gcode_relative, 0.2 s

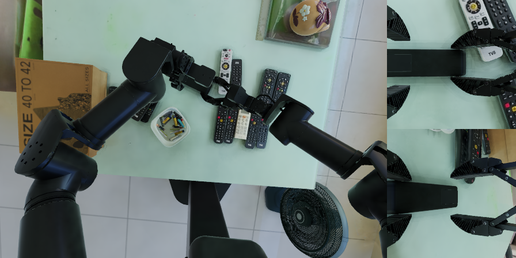R 403 63 27, 28 76 -58, 94 -34 -1, 51. L 435 151 59, -6 -16 -99, -94 34 1, 70. Camera 330 112 788, -13 -2 -99, 10 -100 0

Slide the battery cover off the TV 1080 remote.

T1 G91 G1 X-0.3 Y0.9 Z-2.2 A0.0 B0.0 C0.0 S9.8
T2 G91 G1 X0.7 Y0.6 Z0.3 A0.0 B0.0 C0.0 S70.1
